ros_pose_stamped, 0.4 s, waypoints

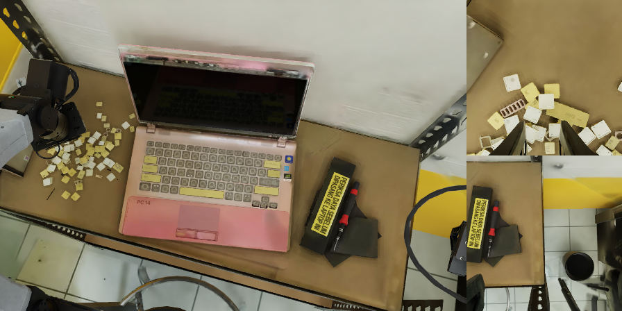R 280 -356 311, 47 -2 -88, 0 -100 2, 98. L 359 395 52, 22 25 -94, 64 -76 -6, 26. Camera 123 -36 895, 31 8 -95, 25 -97 0
right_pose: {position: {x: 0.2803, y: -0.3555, z: 0.3110}, orientation: {x: 0.970, y: 0.005, z: 0.242, w: 0.010}}
right_gripper: {position: 0.0981}
left_pose: {position: {x: 0.3589, y: 0.3952, z: 0.0520}, orientation: {x: -0.928, y: -0.333, z: -0.146, w: 0.083}}
left_gripper: {position: 0.0255}

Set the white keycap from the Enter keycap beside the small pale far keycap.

right_pose: {position: {x: 0.2803, y: -0.3555, z: 0.3111}, orientation: {x: 0.970, y: 0.005, z: 0.242, w: 0.010}}
right_gripper: {position: 0.0982}
left_pose: {position: {x: 0.3640, y: 0.3986, z: 0.0487}, orientation: {x: -0.926, y: -0.335, z: -0.152, w: 0.089}}
left_gripper: {position: 0.0249}
